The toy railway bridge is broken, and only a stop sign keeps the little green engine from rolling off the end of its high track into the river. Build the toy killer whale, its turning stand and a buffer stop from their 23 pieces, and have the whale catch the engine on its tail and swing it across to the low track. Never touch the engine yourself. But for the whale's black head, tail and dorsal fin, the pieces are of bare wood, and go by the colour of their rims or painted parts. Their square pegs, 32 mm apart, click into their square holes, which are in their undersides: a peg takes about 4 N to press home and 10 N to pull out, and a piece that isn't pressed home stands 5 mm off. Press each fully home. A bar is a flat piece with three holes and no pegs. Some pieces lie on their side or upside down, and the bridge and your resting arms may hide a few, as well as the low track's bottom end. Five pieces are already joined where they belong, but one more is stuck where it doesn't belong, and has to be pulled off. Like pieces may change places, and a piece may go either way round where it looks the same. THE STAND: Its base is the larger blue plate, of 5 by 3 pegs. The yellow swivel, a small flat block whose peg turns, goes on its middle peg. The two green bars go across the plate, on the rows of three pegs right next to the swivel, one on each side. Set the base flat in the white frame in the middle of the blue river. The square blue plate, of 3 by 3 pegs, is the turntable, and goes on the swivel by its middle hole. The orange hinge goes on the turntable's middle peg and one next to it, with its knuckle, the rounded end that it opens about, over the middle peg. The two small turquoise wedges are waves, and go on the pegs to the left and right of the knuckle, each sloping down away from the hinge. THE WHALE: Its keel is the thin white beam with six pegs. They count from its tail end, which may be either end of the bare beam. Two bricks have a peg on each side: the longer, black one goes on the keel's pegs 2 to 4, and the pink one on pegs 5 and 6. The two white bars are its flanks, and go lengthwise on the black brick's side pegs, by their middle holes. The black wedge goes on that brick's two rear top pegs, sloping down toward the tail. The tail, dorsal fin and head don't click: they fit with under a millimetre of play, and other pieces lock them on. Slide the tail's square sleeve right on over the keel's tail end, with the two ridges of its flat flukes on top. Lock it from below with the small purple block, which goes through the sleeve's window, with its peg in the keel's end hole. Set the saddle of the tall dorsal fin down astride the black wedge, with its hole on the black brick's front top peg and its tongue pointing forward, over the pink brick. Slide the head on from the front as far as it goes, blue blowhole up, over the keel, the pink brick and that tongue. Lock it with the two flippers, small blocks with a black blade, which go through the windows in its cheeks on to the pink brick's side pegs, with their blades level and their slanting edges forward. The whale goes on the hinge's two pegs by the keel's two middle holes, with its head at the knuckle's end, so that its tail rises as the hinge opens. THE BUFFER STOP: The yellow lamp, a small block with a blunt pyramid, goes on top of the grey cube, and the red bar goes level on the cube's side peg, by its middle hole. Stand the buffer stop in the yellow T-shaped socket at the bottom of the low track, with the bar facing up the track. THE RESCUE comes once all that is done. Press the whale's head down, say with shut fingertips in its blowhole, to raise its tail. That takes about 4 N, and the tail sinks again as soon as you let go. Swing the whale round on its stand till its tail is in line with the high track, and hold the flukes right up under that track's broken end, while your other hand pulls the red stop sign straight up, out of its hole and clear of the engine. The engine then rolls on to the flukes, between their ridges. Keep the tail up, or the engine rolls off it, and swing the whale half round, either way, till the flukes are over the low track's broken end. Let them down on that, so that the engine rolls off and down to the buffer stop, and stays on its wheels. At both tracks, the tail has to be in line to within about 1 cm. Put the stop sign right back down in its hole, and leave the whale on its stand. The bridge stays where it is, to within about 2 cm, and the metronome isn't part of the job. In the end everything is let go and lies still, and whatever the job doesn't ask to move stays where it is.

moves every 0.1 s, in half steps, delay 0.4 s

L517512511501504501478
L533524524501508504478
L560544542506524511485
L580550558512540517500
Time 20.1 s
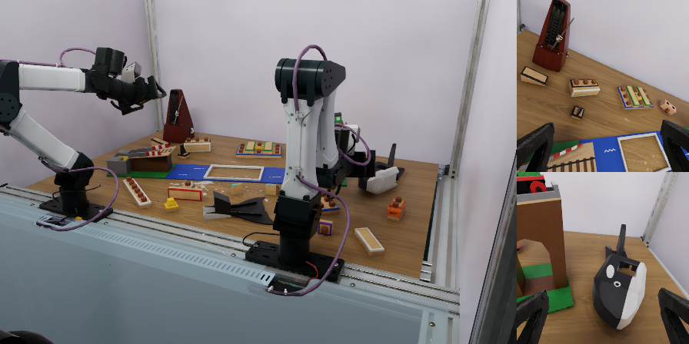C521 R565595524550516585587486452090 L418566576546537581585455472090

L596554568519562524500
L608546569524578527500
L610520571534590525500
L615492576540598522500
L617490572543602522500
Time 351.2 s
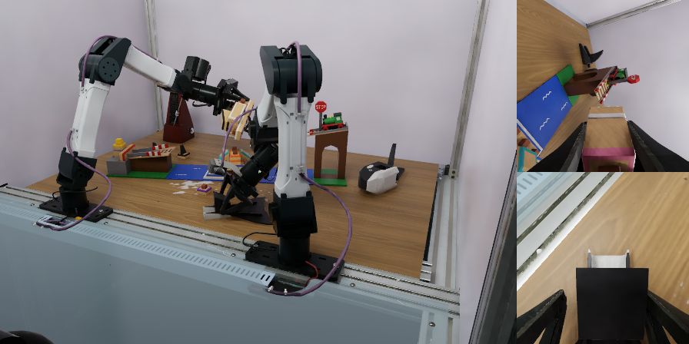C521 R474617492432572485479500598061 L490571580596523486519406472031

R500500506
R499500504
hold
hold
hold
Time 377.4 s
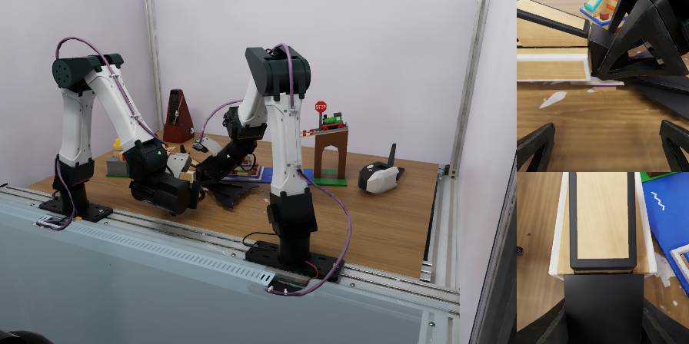C521 R459613528434570529542502591039 L452614509537543583592499460089

R503504500
R503504500
R503504500
R503504500
R503504500
R503504500
hold
R513532484493502493490
R521562470484502487490
R533582454474504481490
R544602437466506475490
R542592437467506476490
R542592437467506476490
R542592437467506476490
R542590437467506476490
R518544470487502490490
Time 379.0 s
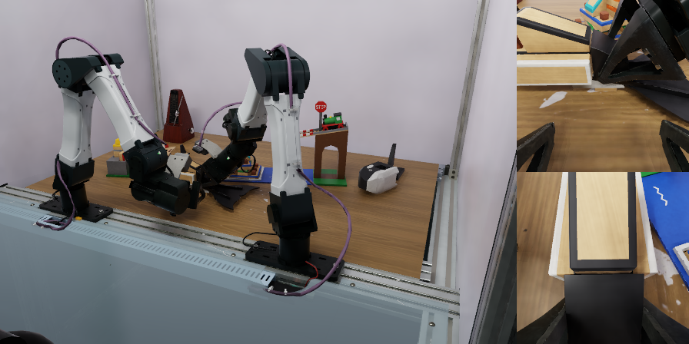C521 R459615528435571529542501591039 L452614509537543583592499460089

R497498500504498504490
hold
hold
R500504500
R500504500
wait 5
R500504497
R500504497
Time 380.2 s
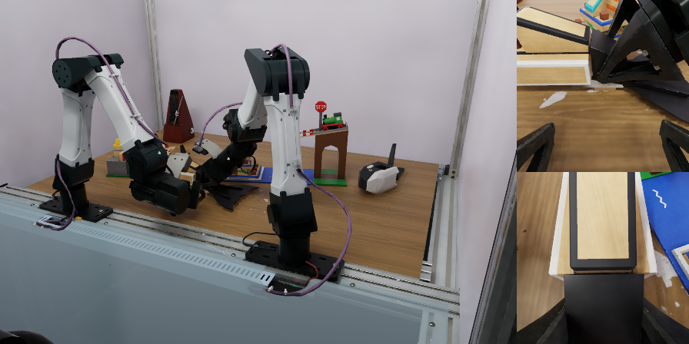C521 R459615528434569530541500591039 L452614509537543583592499460089

R500504497
hold
L504484487497504494500
L508468472494508489500
L512442450490516482500
L513422438488520478500
L506394428484524473500
L500376425480526472500
L485358441477524475500
L471350461479522479500
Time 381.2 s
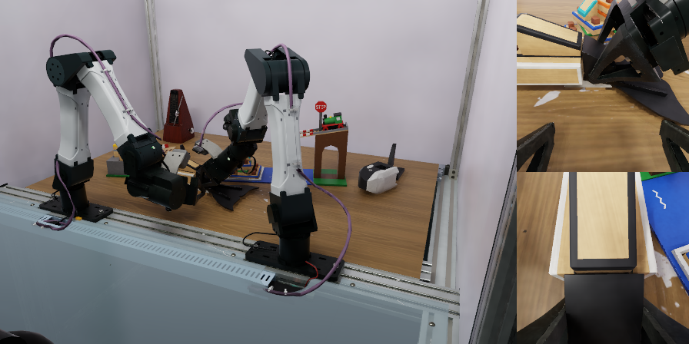C521 R459615528434569530541500591039 L453611506542543580590493456089

L468362519487508493500
L468378567496498507500
R501486499 L477414618509480523500
R501470499 L486440646516468535500
R501450490 L489464657520460542500
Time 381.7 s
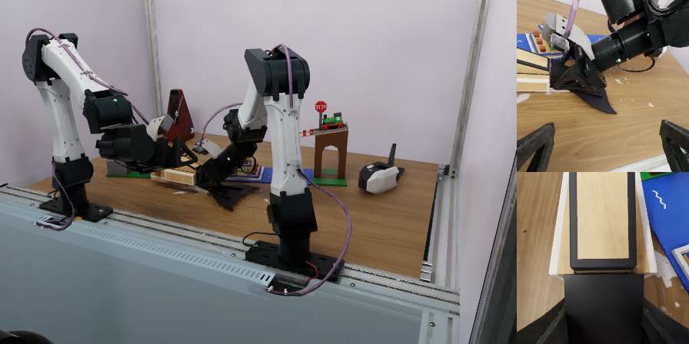C521 R459615528434569530541500591039 L453582491567542561574463444089

R501428482 L491476656520458545500
R505422449497500494490 L486480652516458544500
R506418425500500494490 L483482649515456542500
R503424402504500496490 L478482640510458538500
R503440385504500496490 L472484632508460535500
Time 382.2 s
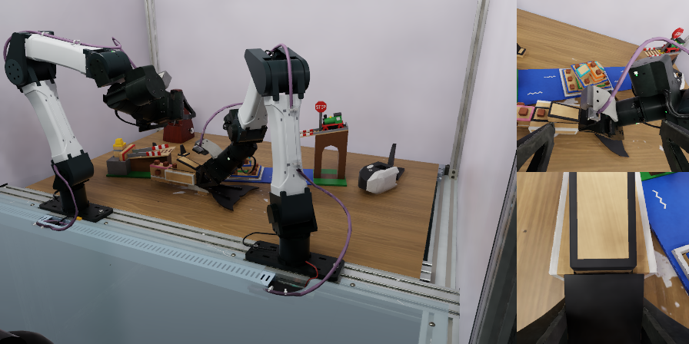C521 R459615528435570529541500591039 L449564516550545574586468461089

R504466392501502496490 L469484615506464531500
R506482408500504497490 L470486602505468527500
R502500446 L474486584505474521500
R498512476506506503490 L477488572504478518500
R492508503510506507490 L486492545504486516500
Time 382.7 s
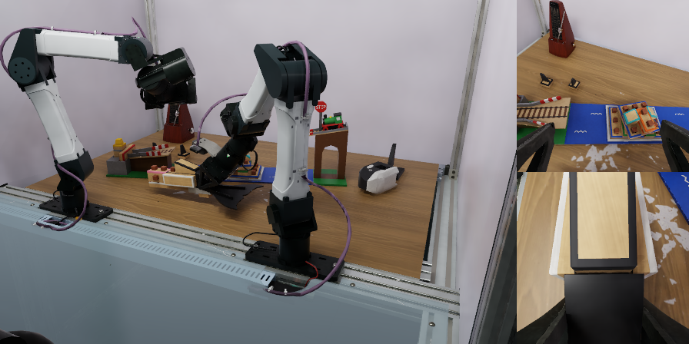C521 R461610510440576525540501592039 L443559545514545588599487491089

R487504513511504508490 L497494525503492511500
R492500511507504504490 L504498513503496508500
R494500509504504501490 L504500510503498508500
R497500506 L504500510504498507500
R499500504 L504500510504498507500
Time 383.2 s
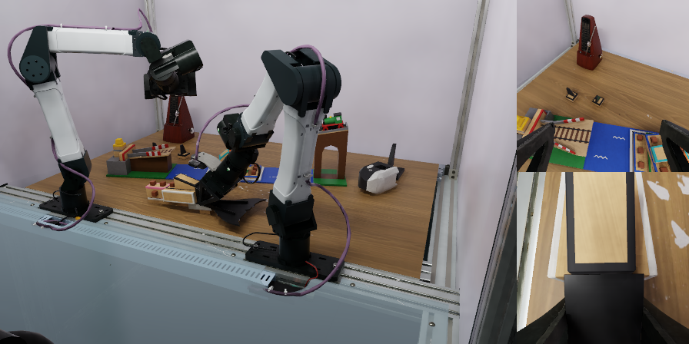C521 R463615499442577524540501592039 L438556559496545589600495507089

R499500504 L503500508503498506500
R499500504 L502498507
R499502504 L500494506
R497500503 L500494503
R499500504
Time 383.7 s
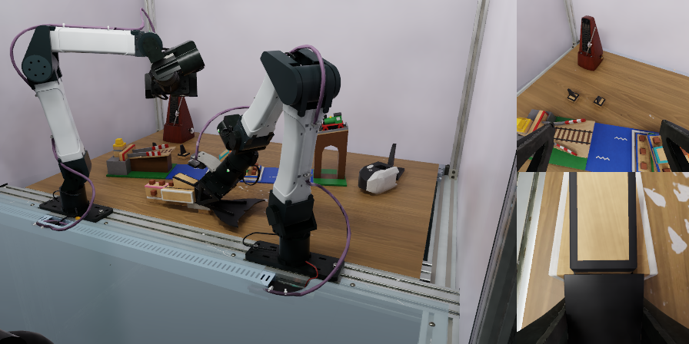C521 R462615500440576526540500592039 L438557559495545589600498507089

hold
hold
hold
hold
R499500501500504500522
